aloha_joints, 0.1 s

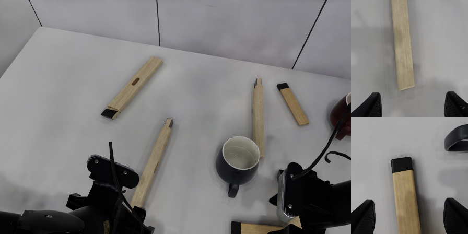R joints 8 77 -47 29 64 -94, 205 -172 94, -5 47 -88, 100 0 -6, 56. L joints -78 74 -45 35 59 -88, 154 94 104, 48 -9 -87, -15 -99 2, 50. Camera 30 -29 625, 54 14 -83, 25 -97 0
[-1.355, 1.290, -0.790, 0.608, 1.037, -1.541, 0.50, 0.147, 1.352, -0.817, 0.514, 1.118, -1.645, 0.56]

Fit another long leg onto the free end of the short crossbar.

[-1.399, 1.318, -0.754, 0.638, 1.047, -1.644, 0.52, 0.152, 1.344, -0.790, 0.484, 1.105, -1.700, 0.57]
